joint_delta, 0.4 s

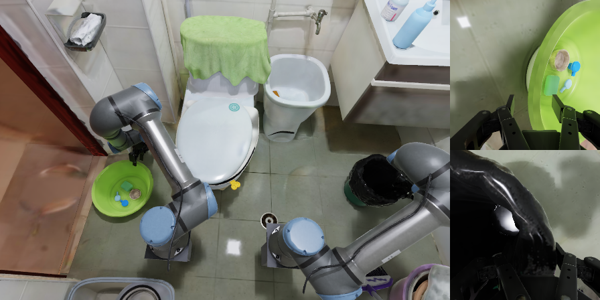R joints -144 -149 -82 -40 96 -13, 327 -863 228, 6 7 -100, -67 -74 -10, 65. L joints -53 -159 -90 -40 114 140, 462 552 110, -47 15 -87, -82 27 50, 60. Camera -160 21 1427, 49 1 -87, 6 -100 2

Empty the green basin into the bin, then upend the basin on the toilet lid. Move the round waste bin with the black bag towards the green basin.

R503454514534503503483 L508479502521505511488
